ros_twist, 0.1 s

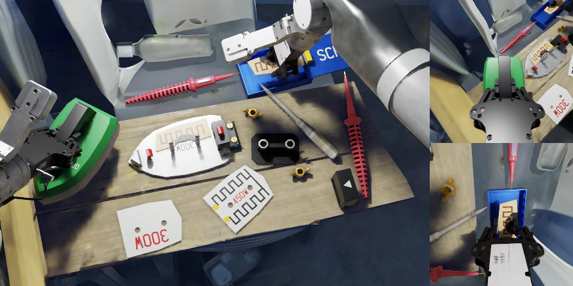R 608 -161 76, 15 19 -97, 99 5 16, 30. L 502 230 191, 54 -46 -71, -65 -76 0, 22. Camera 124 68 1119, 32 -7 -95, -22 -97 0

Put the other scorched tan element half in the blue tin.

right_twist: {linear: {x: 0.010, y: -0.010, z: -0.052}, angular: {x: 0.00, y: -0.07, z: -0.01}}
right_gripper: {position: 0.024}
left_twist: {linear: {x: 0.000, y: 0.000, z: 0.000}, angular: {x: 0.00, y: 0.00, z: 0.00}}
left_gripper: {position: 0.000}
